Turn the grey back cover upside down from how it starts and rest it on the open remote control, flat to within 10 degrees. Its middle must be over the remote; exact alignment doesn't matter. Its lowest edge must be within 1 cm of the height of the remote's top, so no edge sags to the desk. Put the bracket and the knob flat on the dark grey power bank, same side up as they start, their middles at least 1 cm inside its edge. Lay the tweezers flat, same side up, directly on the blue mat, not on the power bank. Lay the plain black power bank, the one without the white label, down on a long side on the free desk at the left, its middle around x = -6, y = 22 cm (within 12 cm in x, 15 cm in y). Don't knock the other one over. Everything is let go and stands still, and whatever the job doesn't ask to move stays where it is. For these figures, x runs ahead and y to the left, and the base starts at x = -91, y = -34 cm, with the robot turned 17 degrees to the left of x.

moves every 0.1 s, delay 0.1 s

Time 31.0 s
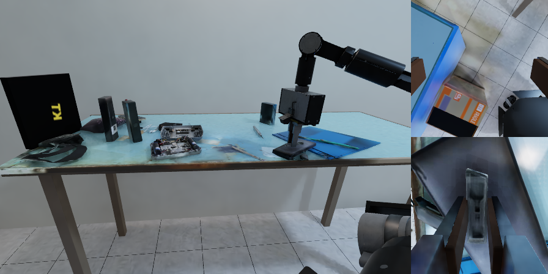C522 R574568396500600500479500598012e647518366 L348523267483595526583499556074e337523211 E464522

R500503500
R500503500
R500502500499500500514
R500501500499500500509
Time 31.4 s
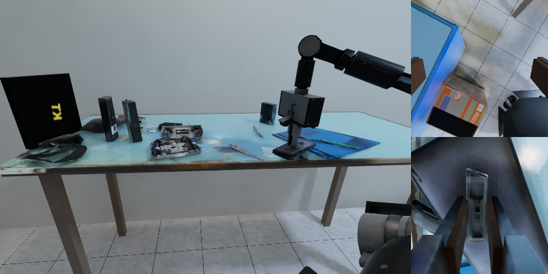C522 R574569396500600500479500598016e648518366 L348523267483595526583499556074e337523211 E464522

hold
hold
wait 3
R500495500
R500490500
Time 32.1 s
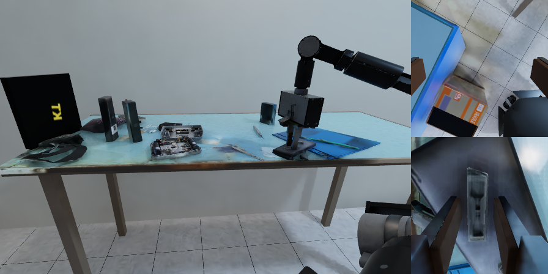C522 R574569396500600499480501598022e647518366 L348523267483595526583499556074e337523211 E464522

R500487500
R500486500
R499486500
R499492500
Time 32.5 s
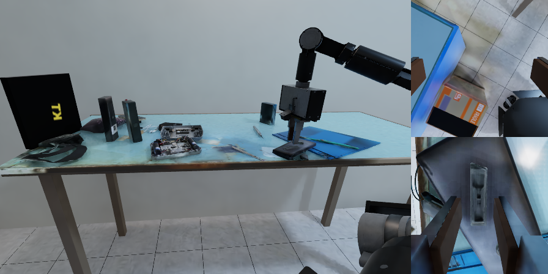C522 R574564396500600499480501598022e646516366 L348523267483595526583499556074e337523211 E464522

hold
hold
hold
R499500500500501500500e499499500
R494500501500505500500e495495500
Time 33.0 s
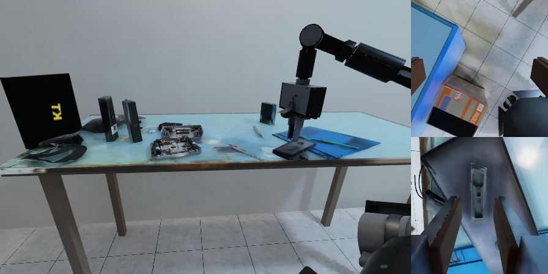C522 R574562396500600499480501598022e645515366 L348523267483595526583499556074e337523211 E464522

R487499501500510500500e489491501
R482499501500515499500e484488502
R477500502499518499500e479485502
R473500502499521499500e476483502
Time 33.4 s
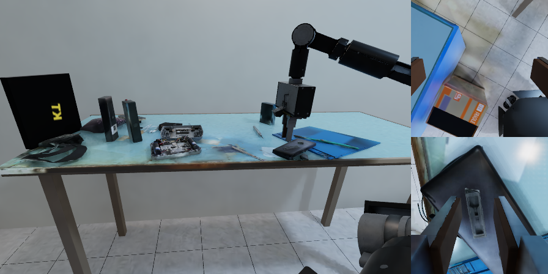C522 R567562397500600499498501600022e640511366 L348523267483595526582499557074e337523210 E464522

R470501502500524499500e473482501
R468502503500524499500e472482501
R467502503500525499500e470483500
R467503502500525500500e470484500
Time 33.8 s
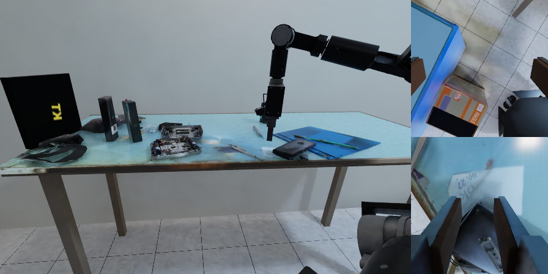C522 R553562398500600499535501594022e628504367 L348523267483595526582499557074e337523210 E464522

R469503502501523500500e471486499
R471503502501522499500e472488499
R474504501500519499500e474490499
R479504501500516500500e479492499
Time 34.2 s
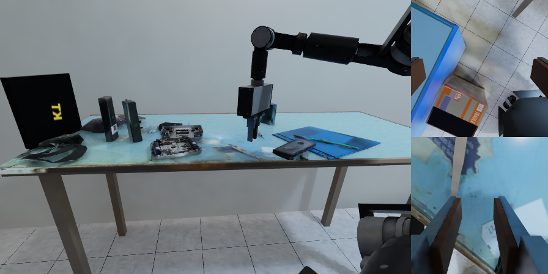C522 R540564399500600499566501575021e616498366 L348523267483595526582499557074e337523210 E464522

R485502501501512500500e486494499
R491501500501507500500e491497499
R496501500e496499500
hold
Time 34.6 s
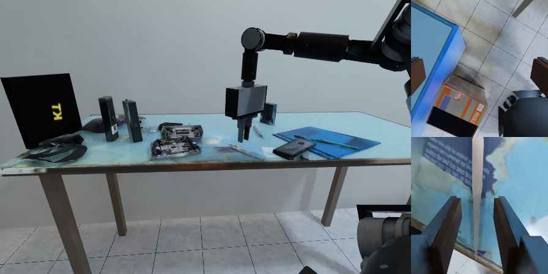C522 R534564399500600500576500565021e611496366 L348523267483595526582499557074e337523210 E464522

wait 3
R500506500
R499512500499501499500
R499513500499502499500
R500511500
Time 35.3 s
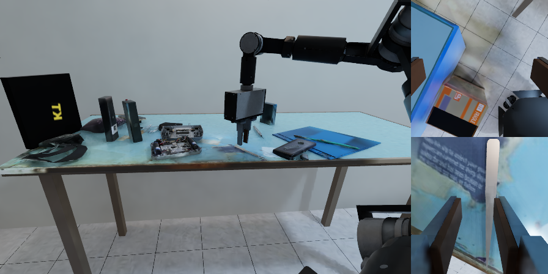C522 R534568399500600500577500564021e610497367 L348523267483595526582499557074e337523210 E464522

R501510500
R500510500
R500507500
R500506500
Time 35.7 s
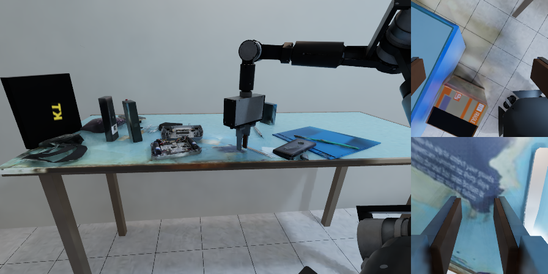C522 R534572399500600500577500563021e610498368 L348523267483595526582499557074e337523210 E464522

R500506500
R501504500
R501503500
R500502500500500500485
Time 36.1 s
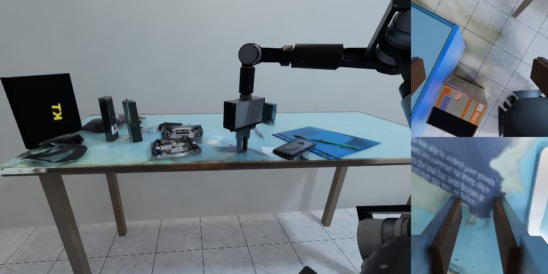C522 R534574399500600500577500563021e611498368 L348523267483595526582499557074e337523210 E464522

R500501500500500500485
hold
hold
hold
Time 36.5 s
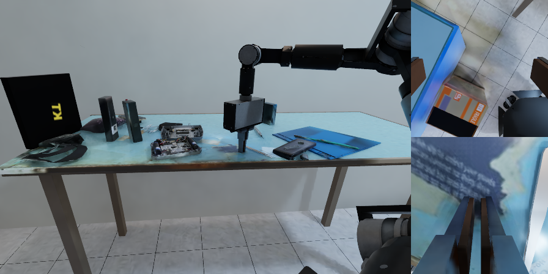C522 R534575399500600500577500563004e611498368 L348523267483595526582499557074e337523210 E464522

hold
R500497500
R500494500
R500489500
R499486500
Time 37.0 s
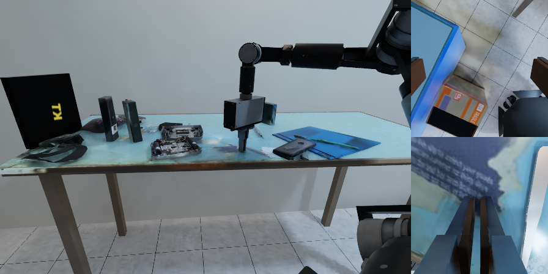C522 R534573399501600499578500563004e611498368 L348523267483595526582499557074e337523210 E464522

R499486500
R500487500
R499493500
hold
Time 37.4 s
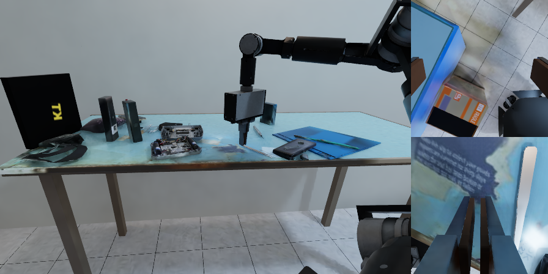C522 R534568399501600499578500563004e610497367 L348523267483595526582499557074e337523210 E464522

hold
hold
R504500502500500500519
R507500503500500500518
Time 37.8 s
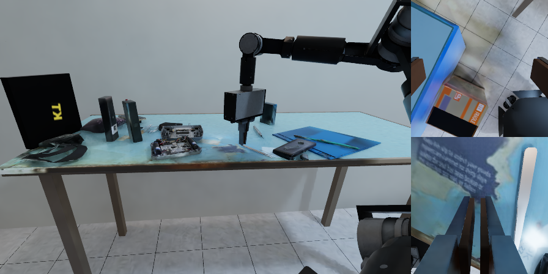C522 R534567399500600500578500563011e610497367 L348523267483595526582499557074e337523210 E464522

R507499504500500501505
R507499504
R507500503
R506500503
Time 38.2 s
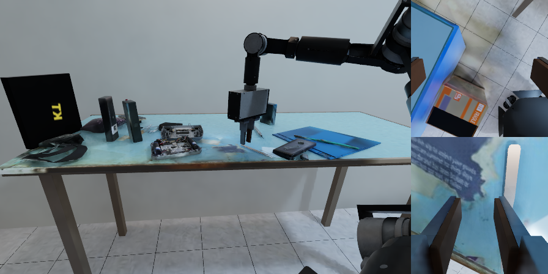C522 R537567401500600499578501563022e613497367 L348523267483595526582499557074e337523210 E464522

R504499502
R503500502
R504501502
R504500502
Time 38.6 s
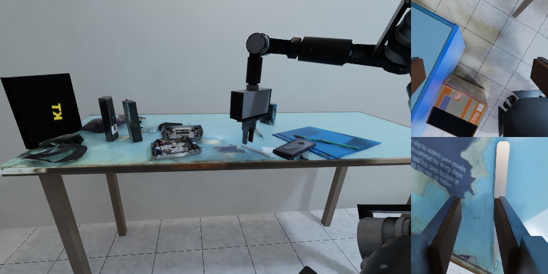C522 R539567401500600499578501563022e614498367 L348523267483595526582499557074e337523210 E464522

R504500502
R503500501
R503500501
R503500502
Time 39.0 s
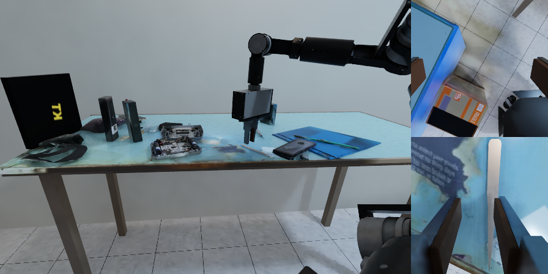C522 R540567402500600499578501563022e615498367 L348523267483595526582499557074e337523210 E464522

R502500501
R502501501
R502501501
R502500501
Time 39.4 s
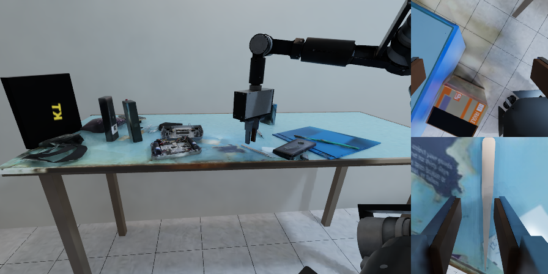C522 R541567403500600499578501563022e616498367 L348523267483595526582499557074e337523210 E464522

R503500501
R503500501
R502500501
R502500501
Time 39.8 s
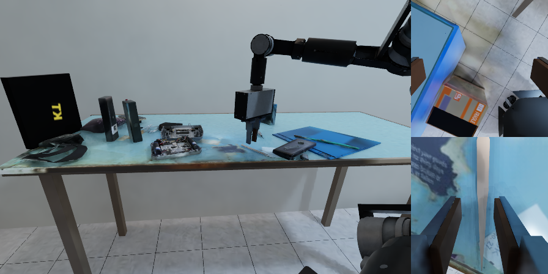C522 R542568403500600499578501563022e617499367 L348523267483595526582499557074e337523210 E464522

R502500502
R502500502
hold
hold
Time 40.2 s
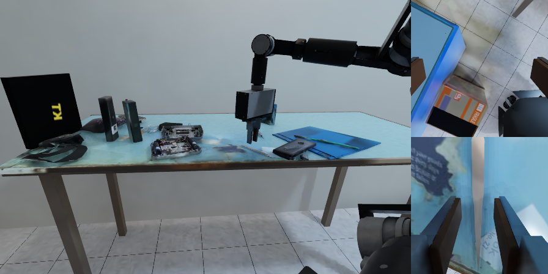C522 R543568404500600499578501563022e617499367 L348523267483595526582499557074e337523210 E464522

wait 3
R500504500501501500500
R499509500
R500510499
R500510499
R500507500
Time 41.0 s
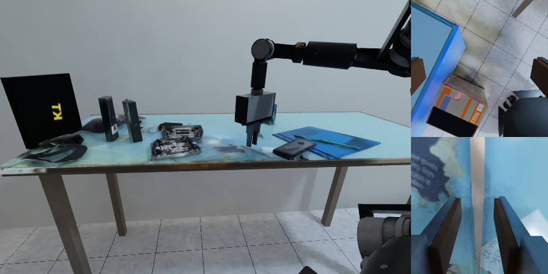C522 R543571404499600500578500563022e618499367 L348523267483595526582499557074e337523210 E464522

R500506500
R500506500
R501505500
R500503500
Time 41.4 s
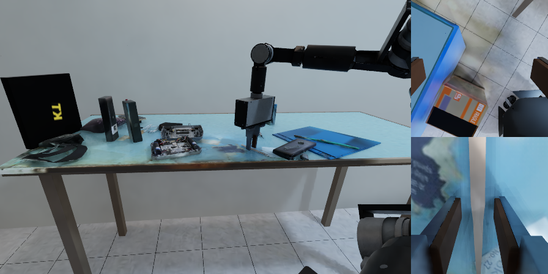C522 R543574404500600500578500563022e618500368 L348523267483595526582499557074e337523210 E464522

R500501500500500499484
R500501500500500499484
hold
hold
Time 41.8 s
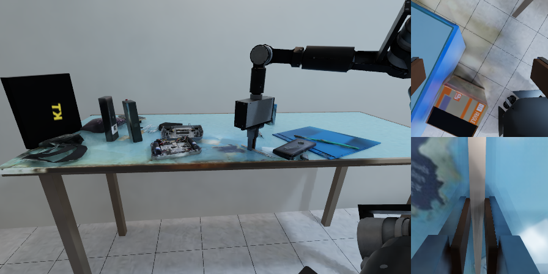C522 R543574404500600500578500563009e618500368 L348523267483595526582499557074e337523210 E464522

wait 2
R500497500
R500494500
R500490500
R500487500
R499486500
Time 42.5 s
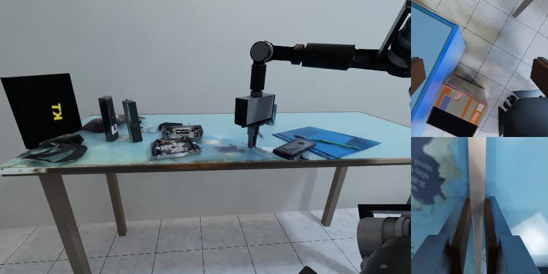C522 R543571404501600500578499562009e617499367 L348523267483595526582499557074e337523210 E464522

R499487500
R499493500
R499498499
hold
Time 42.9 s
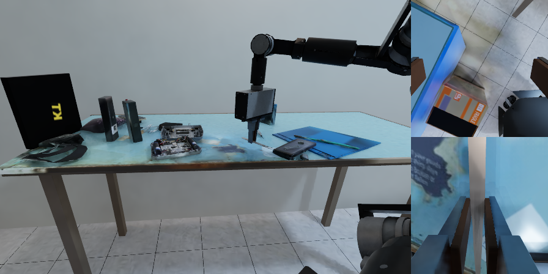C522 R543568404501600500578499562009e617498366 L348523267483595526582499557074e337523210 E464522

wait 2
R509486512501501501500e503500499
R526462531502503501500e507499497
R529460531502504501500e506499497
R513482513501502501500e504500498
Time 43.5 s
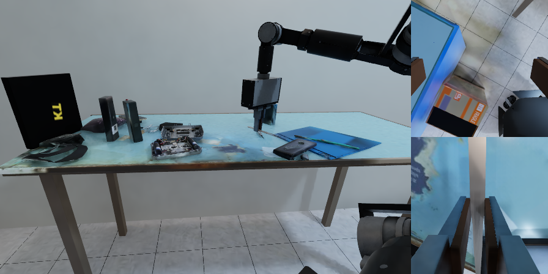C522 R550557412500600502580499560009e618498366 L348523267483595526582499557074e337523210 E464522

R502497502
hold
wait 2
R518499515501503501500e510505501
R566500548503509501500e533518504
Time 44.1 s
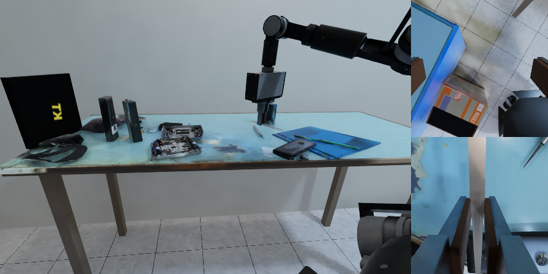C522 R553555415499600503581499559009e621500366 L348523267483595526582499557074e337523210 E464522

R621509569502515501500e554534506
R654525561498519501500e563545504
R648537536495519500500e555544500
R598531513495513500500e535530498
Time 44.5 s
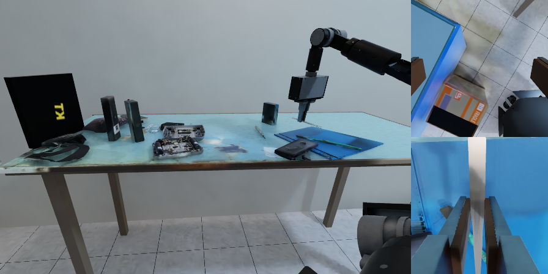C522 R607562440500600503592499539009e641512367 L348523267483595526583499556074e337523211 E464522

R536513502498505500500e513512499
R505502500
hold
hold
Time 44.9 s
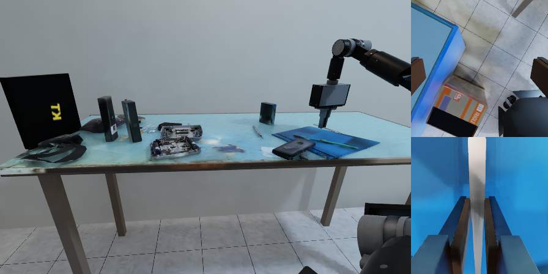C522 R624567442500600500595500532009e648519367 L348523267483595526582499557074e337523210 E464522

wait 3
R500505500
R500510501
R501510501
R501506500
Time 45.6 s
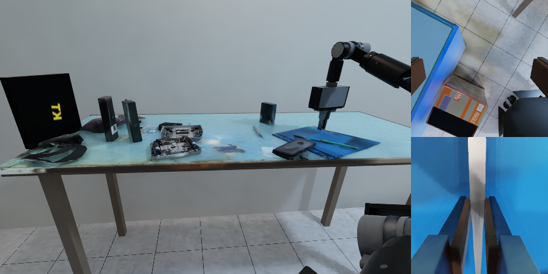C522 R624570442500600500595500532009e649520367 L348523267483595526582499557074e337523210 E464522

R500506500
R500507500
R500504500
R500503500
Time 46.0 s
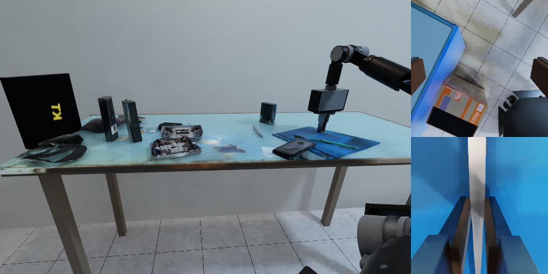C522 R624572442500600500595500532009e650521367 L348523267483595526582499557074e337523210 E464522

R500504500
R501502500499500500509
R501501500499500500509
hold
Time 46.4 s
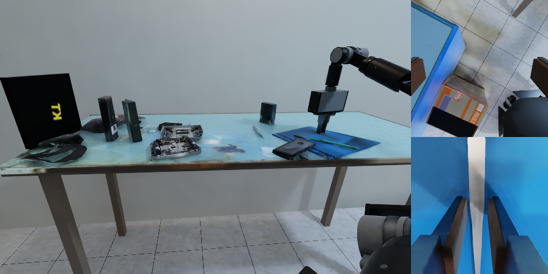C522 R624573442500600499595500531015e650522367 L348523267483595526582499557074e337523210 E464522

hold
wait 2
R500495500
R500490500
R499488500501500500540
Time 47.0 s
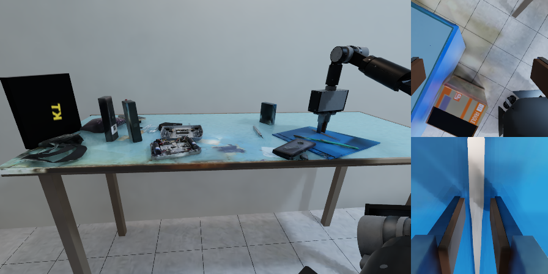C522 R624572442500600499595500531017e650521367 L348523267483595526582499557074e337523210 E464522

R499487500501500500540
R500486500500500500522
R500492500500500500506
hold
